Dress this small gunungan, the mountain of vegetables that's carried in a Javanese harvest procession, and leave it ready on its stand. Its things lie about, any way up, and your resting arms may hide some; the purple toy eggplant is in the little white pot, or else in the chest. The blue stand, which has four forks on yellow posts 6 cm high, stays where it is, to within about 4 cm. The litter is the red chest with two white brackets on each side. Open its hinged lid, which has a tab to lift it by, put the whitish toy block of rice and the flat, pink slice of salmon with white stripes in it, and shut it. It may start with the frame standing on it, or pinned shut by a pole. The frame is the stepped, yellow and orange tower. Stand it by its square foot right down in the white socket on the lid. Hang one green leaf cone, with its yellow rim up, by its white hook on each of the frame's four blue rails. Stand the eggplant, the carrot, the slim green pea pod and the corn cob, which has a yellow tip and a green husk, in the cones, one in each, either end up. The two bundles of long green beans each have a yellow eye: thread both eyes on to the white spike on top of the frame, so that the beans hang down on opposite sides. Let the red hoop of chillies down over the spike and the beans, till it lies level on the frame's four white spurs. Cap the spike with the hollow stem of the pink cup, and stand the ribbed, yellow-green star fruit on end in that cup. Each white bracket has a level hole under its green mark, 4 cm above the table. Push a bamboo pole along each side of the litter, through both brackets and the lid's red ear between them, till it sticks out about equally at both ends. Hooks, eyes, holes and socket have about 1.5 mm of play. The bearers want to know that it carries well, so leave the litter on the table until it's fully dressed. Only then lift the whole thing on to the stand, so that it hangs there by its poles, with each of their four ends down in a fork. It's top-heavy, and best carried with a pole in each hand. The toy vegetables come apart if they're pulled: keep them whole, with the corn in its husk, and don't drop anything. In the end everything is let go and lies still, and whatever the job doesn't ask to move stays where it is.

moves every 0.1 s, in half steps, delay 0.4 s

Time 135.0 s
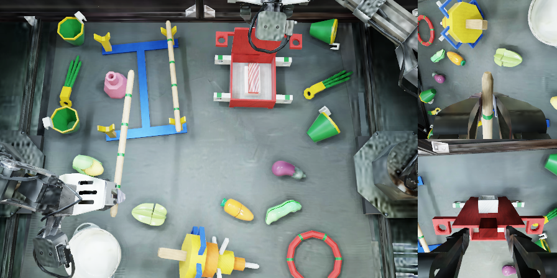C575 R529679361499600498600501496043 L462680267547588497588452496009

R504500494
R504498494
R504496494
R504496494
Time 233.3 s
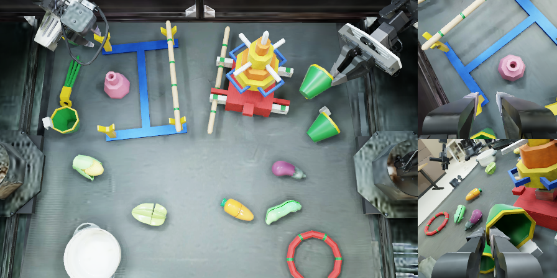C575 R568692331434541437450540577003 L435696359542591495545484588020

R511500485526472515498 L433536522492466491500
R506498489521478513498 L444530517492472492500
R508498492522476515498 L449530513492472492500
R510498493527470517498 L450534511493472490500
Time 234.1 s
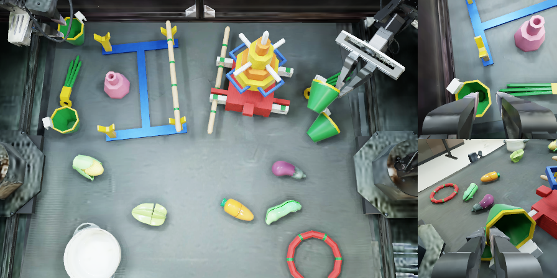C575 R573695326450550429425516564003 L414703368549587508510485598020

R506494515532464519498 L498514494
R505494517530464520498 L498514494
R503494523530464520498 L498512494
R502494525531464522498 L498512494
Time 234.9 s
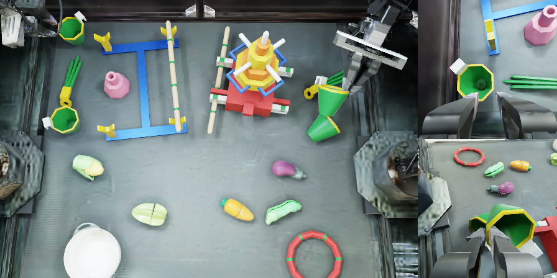C575 R578697328470565430405486527003 L410705370550586511502486599020

R485490537531464522498 L498512494
R483490538528462520498 L498510496
R482488538528462520498 L498508496
R477490538528462520498 L499504498
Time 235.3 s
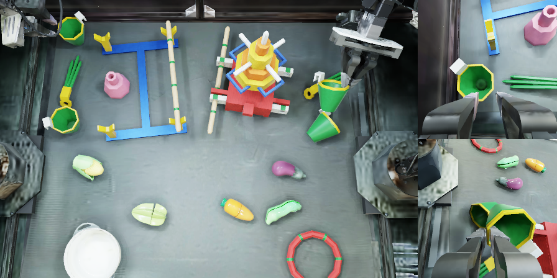C575 R578698332478573435404474503003 L410705370550586511502486599020

R473492540528462520498
R472490540527462523498
R469490539527462521498
R468488542527462521498
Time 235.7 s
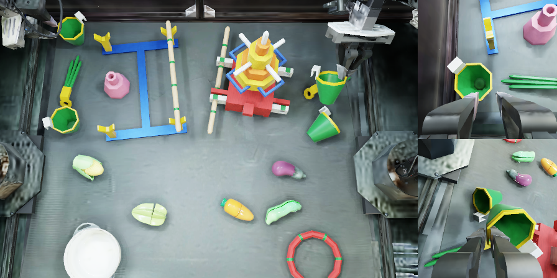C575 R576698338484580442408467478003 L410706369551586510502487599020

R464488542527462521498
R462486543527462521498
R459484542528462519498
R458482540528460519498
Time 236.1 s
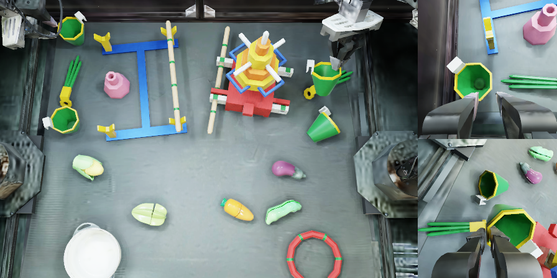C575 R573698343488586450418463457003 L410706369551586510502487599020

R454482539526460519498
R451480538526460519498
R451478538526460519498
R450476537528460519498
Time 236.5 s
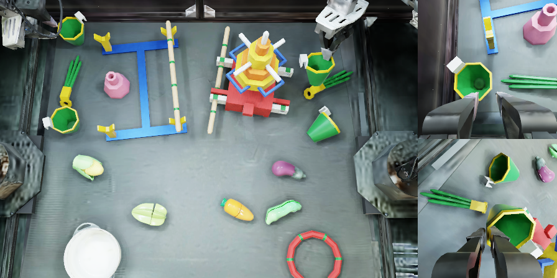C575 R567697351490592461435464432003 L410706369551586510502488599020

R451476534525462518498
R454476530522466517498
R459476526519472514498
R472480516514482512498
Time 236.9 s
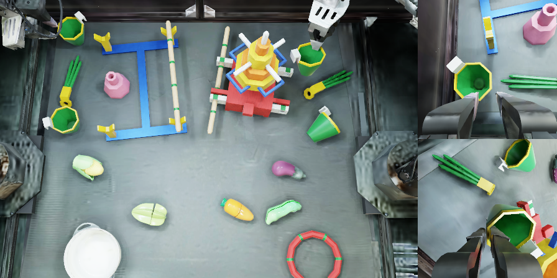C575 R561696357490595472456470415003 L410706369551586510502488599020

R475480513511486511498
R476478515511484511498
R473478514511484511498
R475480513510486509498
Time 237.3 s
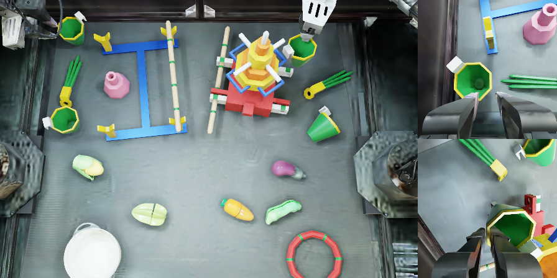C575 R556695360489597478470476408003 L410706369551586510502488599020

R476480510510488509498
R478480509510486509498
R479480511510486509498
R478480509508488509498
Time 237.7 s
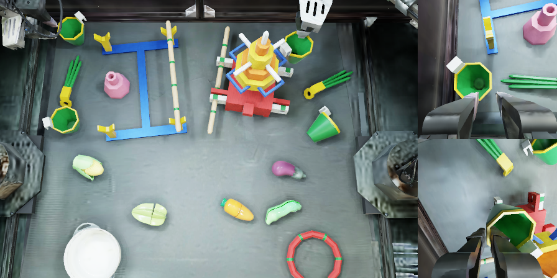C575 R553694362488598482477479405003 L410706369551586510502488599020

R482480508506492508498
R487482506505494507498
R487482506505494507498
R486484504505494507498
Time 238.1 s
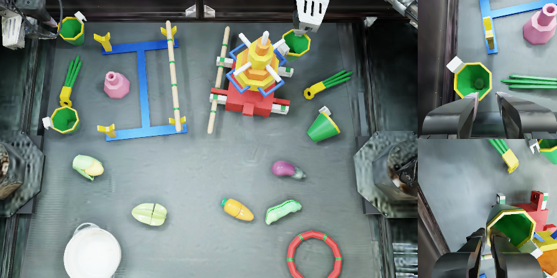C575 R551693363488598484482482403003 L410706369551586510502488599020

R486484504505494507498
R489484505505496507498
R489482505503496507498
R490482502503496507498
R491482504503496507498
R488482503503496507498
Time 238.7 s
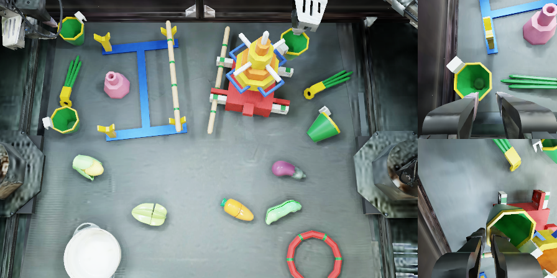C575 R551693363488598485483483403003 L410706369551586510502488599020

R490482502503496507498
R488482503503496507498
R490484502502496506498
R490484502502496506498
R489482505505496507498
R489482505505496507498
R489482505505496507498
R491484504503496507498
R491486504503496507498
R491494504502496506498
R492500501502494506498
R491504499502494506498
R493508499502496506498
R492506497502496504498
R492502497502496504498
R492500497502496504498
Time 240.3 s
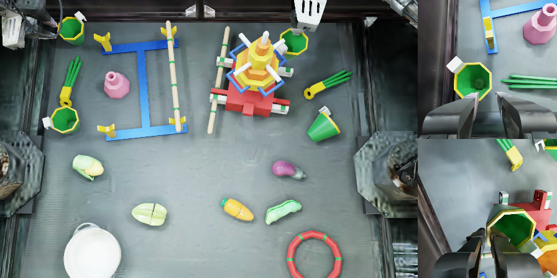C575 R551694364487598485484483403003 L410706369551586510502488599020

R492502497502496506498
R492504497502496506498
R492498497502496504498
R491496495500496504498
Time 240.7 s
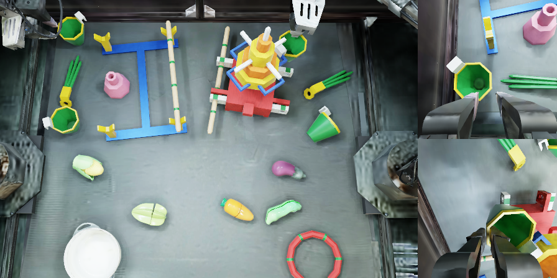C575 R550697364488598486484484403003 L410706369551586510502488599020

R491496495500494504498
R492496497501496506498
R492494497501496506498
R492492497502496506498
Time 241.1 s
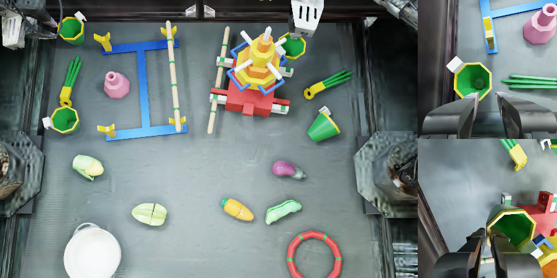C575 R550698363488598486484484403003 L410706369551586510502488599020

R493490499502496506498
R493490499502496504498
R493490499502496504498
R492488497502496506498
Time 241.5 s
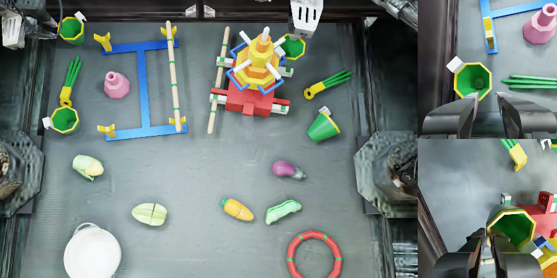C575 R550699363487598485484483403003 L410706369551586510502488599020

R490488498502496506498
R490490498501496506498
R490490498501496506498
R492488497502496506498
R493488499502496504498
R493490499502496504498
R492488497502496506498
R491488499502496506498
R491488499502496506498
R493488499502496506514 L504506498
R493488499502496506510 L509512501
R493488499502496506507 L516526502
R492488497500496504500 L524538501
R493484499500496504500 L530542500
R494482501 L530544498
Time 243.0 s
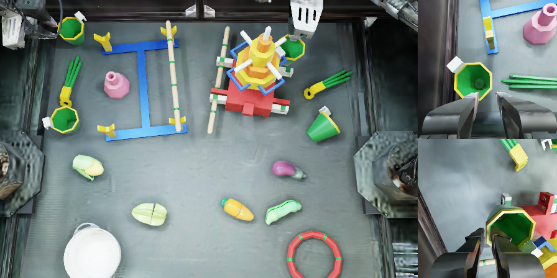C575 R550699363488598486484484403013 L410707370551586510501487599020

R495468504502496506500 L523534499
R495456509504498505500 L516524497
R493460509504498505500 L511514495
R495456509505498507500 L508508494
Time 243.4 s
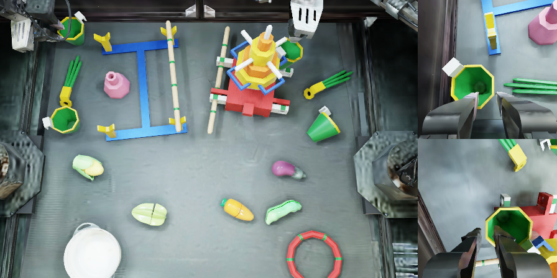C575 R551699363488598484484483403013 L413713370551586511501487599020

R498458510505498507500 L507506495
R498456512505500507500 L507506495
R498460512505500507500 L507504495
R498462510505500507500 L507504495
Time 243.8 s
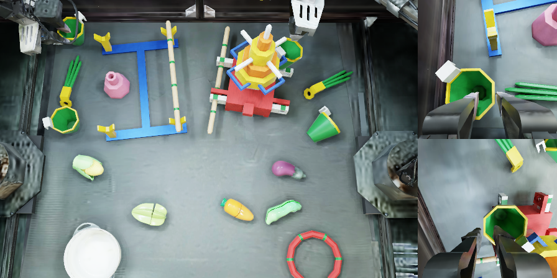C575 R550696363488598484486482403013 L415715371551586511501487599020

R497468508505500507500 L507504495
R497468508505500507500 L507504495
R498466510505500507500 L507504495
R498464510505500507500 L507504495
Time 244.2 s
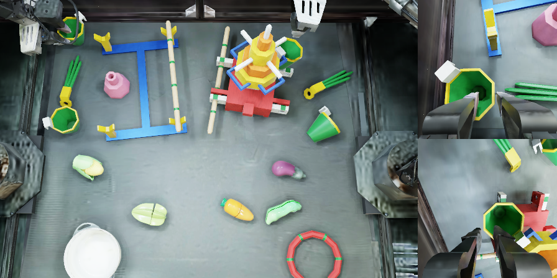C575 R551693363488598484486482403013 L415716371551586511501487599020

R498464510505500507500 L505502496
R497470508505500507500 L503502497
R497474508505500507500
R497476508505500507500
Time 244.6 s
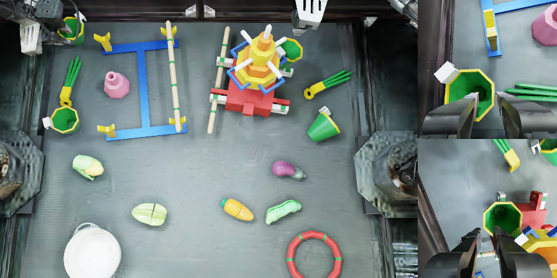C575 R551692363488598483486482403013 L415716371551586510501487599020

R497476508504500505500
R494476507505500507500
R496478506505500507500
R496478506505500507500
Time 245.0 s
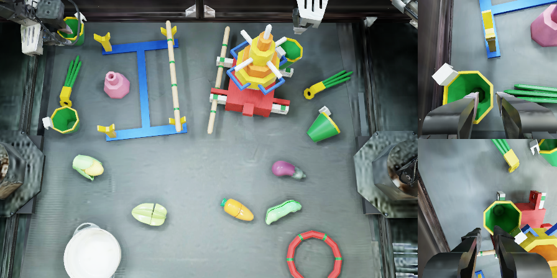C575 R551691364488598483486482403013 L415716370551586510502488599020

R496478506504500505500
R496478506504500505500
R496478506505500507500
R496480506505500507500
R496480506504500505500
R496480506504500505500
R496478506505500507500
R496480506505500507500
R496480506504500505500
R496480506504500505500
R496478506505500507500 L500500500500498500480
R496478506505500507500 L500500500500498500480
R496480506504500505500 L500500500500500500492
R496480506504500505500
R496478506505500507500
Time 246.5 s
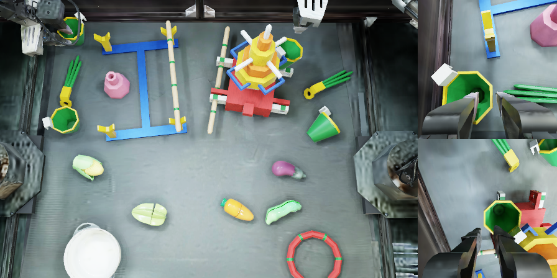C575 R551690364488598484486482403013 L415716370551586510502488599014

R496480506505500507500
R496480506504500505500
R496480506504500505500
R496478506504500505500
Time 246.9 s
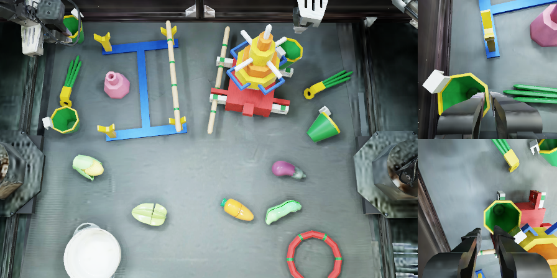C575 R551690364488598484486482403013 L416716370550586510502488599004

R496478506505500507500
R496480506505500507500
R496480506504500505500
R496480506504500505500
R498480505504500505500
R496480506505500507500
R496480506504500505500
R496480506504500505500
R498480505504500505500
R496480506505500507500
R496480506504500505500 L498480501
R496480506504500505500 L498460501
R498480505504500505500 L500442504
R496480506505500507500 L501434506
R496480506504500505500 L501452506
R496480506504500505500 L499472507
R498480505504500505500 L499486507
R496480506504500505500 L499490507
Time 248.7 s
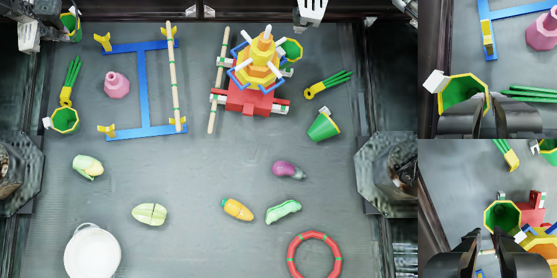C575 R551690364488598484486482403013 L416710369551586508502490599004

R496480506504500505500 L501488508
R496480506505500507500 L501488508
R496480506505500507500 L499488509
R496480506504500505500 L499490507
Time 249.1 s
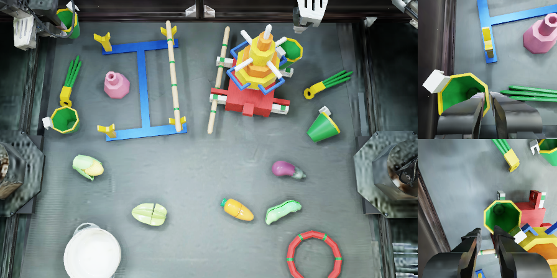C575 R551690364488598484486482403013 L415707369550586508502489599004

R496480506504500505500 L499490507
R498480505504500505500 L501490506
R496480506504500505500 L501490506
R496480506504500505500 L501490506
R496480506504500505500 L499490507
R515484489504496514508 L503464492503498503496
R534488472502490521508 L508440477505496507496
R549496462497488523505 L512426467504498509496
R535498470496494517500 L510446474503500507496
R534506463493492514500 L527456476502504506496
R537514454490488513500 L542454476505506507496
R544518446488488514500 L557448471505510507496
R532510462491492510500 L541462480504508505496
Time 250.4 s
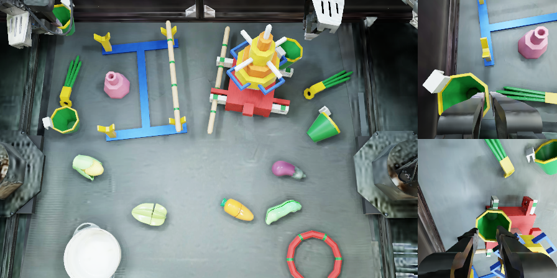C575 R557689360480596482493481402020 L416698365547588511500488599004

R528514460489494509500 L548472484502510504496
R529522451482490510500 L558476484500510504496
R536528443481490511500 L576474478499514503496
R526520458484494509500 L556486484499512503496
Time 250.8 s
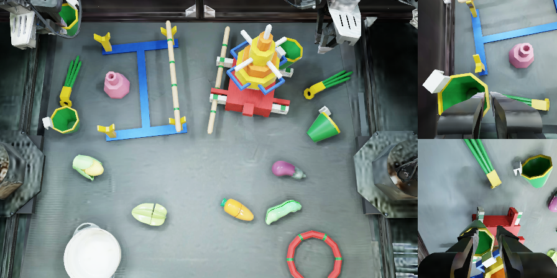C575 R564692352475594476500475403021 L423690361544589510503487599004

R525520457484496509500 L555492485497510503496
R525526448481494511500 L564494481495508504496
R530530439476494510500 L580492474494512502496
R522522456482496508500 L561496480496510502496
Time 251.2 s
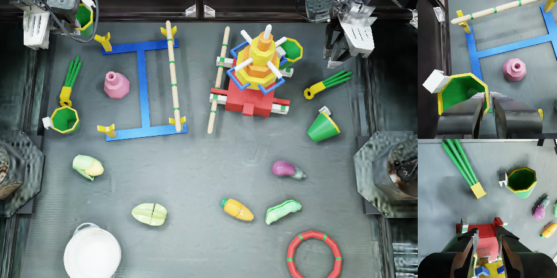C575 R570697344473590466507466406021 L434685356543590507511487599004

R521522452482496510500 L558500482495506504496
R522526445482496514500 L565502479492504506496
R527532436478496516500 L579502471490506507496
R519522453483498512500 L558500477493506505496
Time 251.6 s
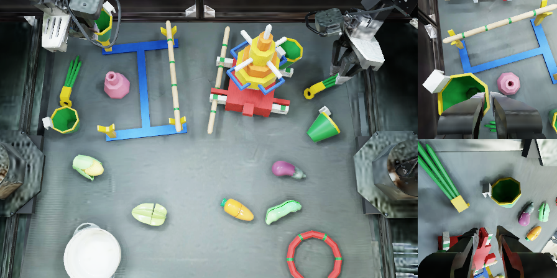C575 R574701337470585456511458410021 L444684353542591503515489598004

R519522453487498514500 L558504477494502507496
R522526445489496520500 L564508477494498507496
R527530436488498523500 L578510469492500508496
R519522453492500517500 L558506477496502506496
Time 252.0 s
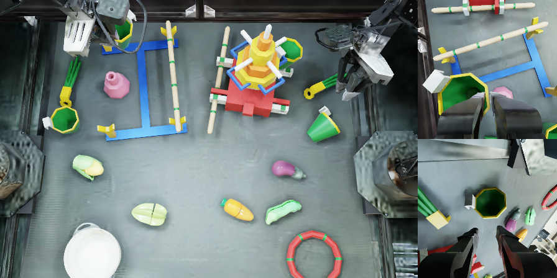C575 R579705328466578447517450415021 L456684348539592497519496598004

R506510473495502509500 L557506480498500505496
R499504487496500506500 L567508478
R498500490 L579510471499498503496
R499500492 L560506477
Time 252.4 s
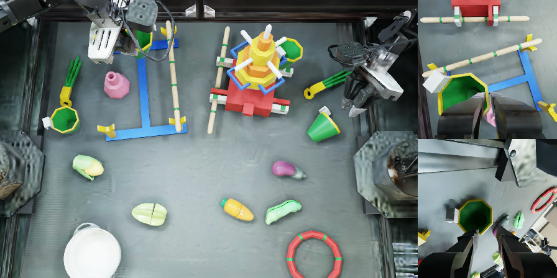C575 R583710319460571443524448418021 L466685343535593493518501598004

R499500492 L558506477
R499500492 L567506478503500497496
R499500492 L578506469504502494496
R499500492 L561502474504504494496
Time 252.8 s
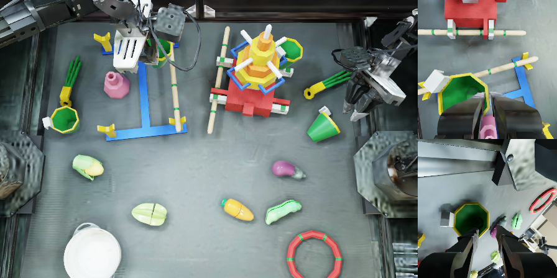C575 R583710319459571443525448418021 L477687339533594492516503599004

R499502492 L558502473504504494496
R499502494 L565502468506504493496
L571502463505504491496
L557500465503504492496
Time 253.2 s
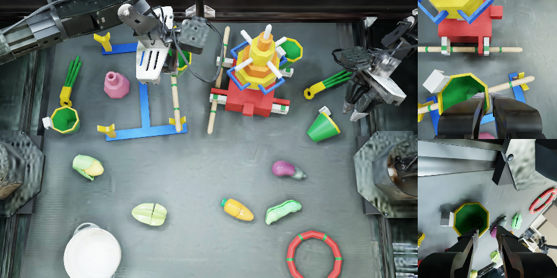C575 R583710319458571443525448418021 L487688334534594492517502599004

L547500473503504492496
L543498477503502492496
L539498479504502494496
L534498479504504494496
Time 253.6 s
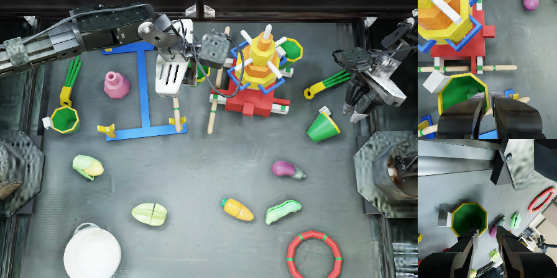C575 R583710318458570442526448419021 L497689328537593493518500598004

L529496481504504494496
L525496487502502495496
L522496491
L518498492
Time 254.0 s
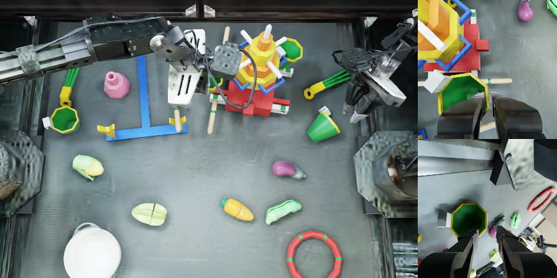C575 R583710318458570442526448419021 L503689324540592493520499598004

L518496492503502497496
L518496490
L518496492502502495496
L516494491502502495496
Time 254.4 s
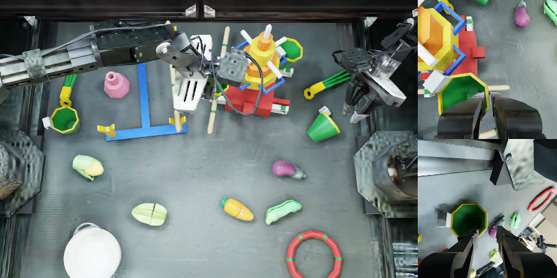C575 R583710318458570442526448419021 L505690322541591493520498598004

L511494495
L510496498
L508496499
L508494499
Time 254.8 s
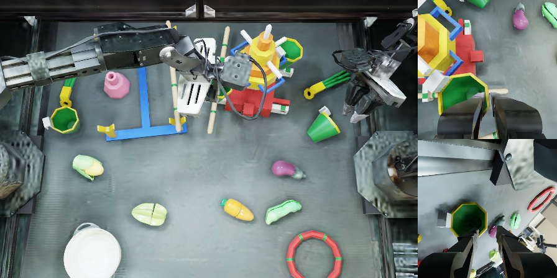C575 R583710318458570442526448419021 L507690321541591493521498598004

L508494499
L508494499
L508494499
L508494499
L506496498
L504496498
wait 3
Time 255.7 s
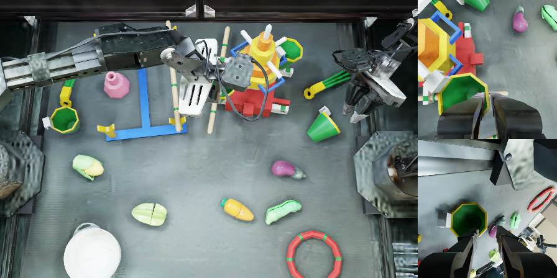C575 R583710318458570442526448419021 L508689321542590494521497598004

L499506503502500504496
L498512501501500506496
L497516499499502509496
L497510499501502506496
L497506499
hold
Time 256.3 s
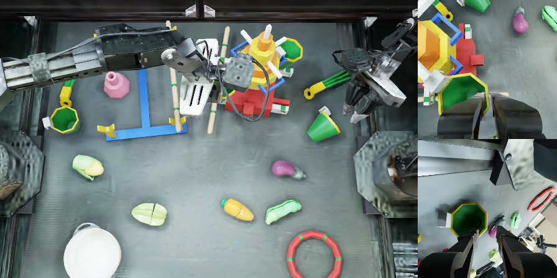C575 R583710318458570442526448419021 L508690321541591494521497598004

hold
hold
L499504498
L498508501
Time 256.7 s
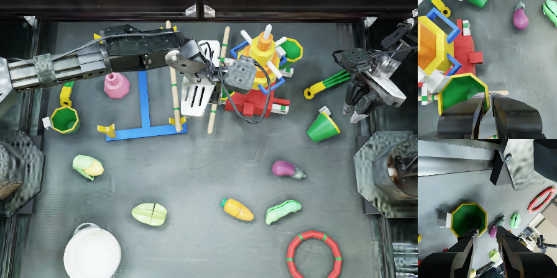C575 R583710318458570442526448419021 L508691321539592494522497597004

L498514501500500504496
L498518501
L498516501
L500514500
L502516499499502503496
L499516498
L499514498
